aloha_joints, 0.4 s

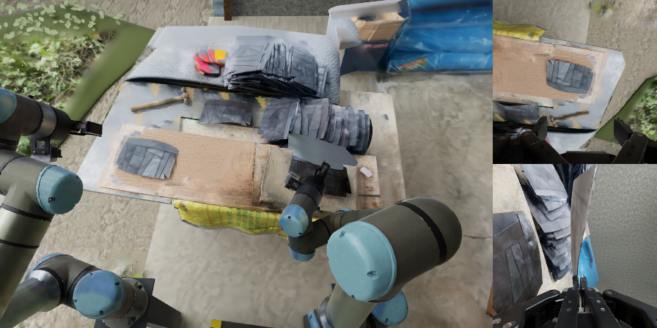R joints 115 -78 146 -218 -139 -241, 423 -270 210, 82 -46 -33, 25 -23 94, 4. L joints 72 -127 111 -103 -81 -16, 371 447 428, 50 1 -87, -2 100 0, 87. Camera -116 5 1067, 53 -1 -85, 2 -100 2
[1.258, -2.222, 1.938, -1.797, -1.415, -0.279, 1.00, 1.998, -1.358, 2.550, -3.805, -2.434, -4.199, 0.05]

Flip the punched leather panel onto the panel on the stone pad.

[1.258, -2.222, 1.938, -1.797, -1.415, -0.279, 1.00, 1.990, -1.380, 2.573, -3.793, -2.506, -4.182, 0.00]
